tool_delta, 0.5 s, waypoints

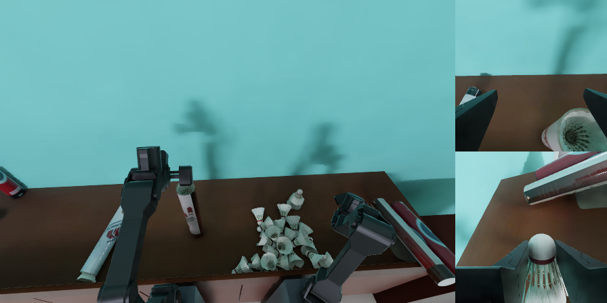R 560 817 414, 73 55 42, 26 35 -90, 25. L -212 540 430, -7 64 77, 100 2 7, 86. Camera 983, 0 71 70, 100 1 0

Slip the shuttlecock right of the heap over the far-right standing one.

R531497518502518475497 L500500500500500500500
